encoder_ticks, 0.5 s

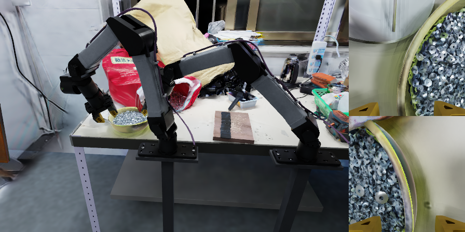R joints 73 139 117 -40 7 73, 187 319 57, 25 41 -88, 2 -91 -42, 35. L joints 73 103 66 -59 24 49, 149 485 62, 36 -21 -91, 37 -86 35, 36. Camera -678 155 521, 88 7 -47, 8 -100 0
2880,3629,3380,1588,2125,2881,35,2878,3225,2801,1376,2322,2602,36

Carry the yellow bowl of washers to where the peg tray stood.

2872,3637,3380,1597,2124,2867,35,2867,3239,2795,1402,2321,2591,36
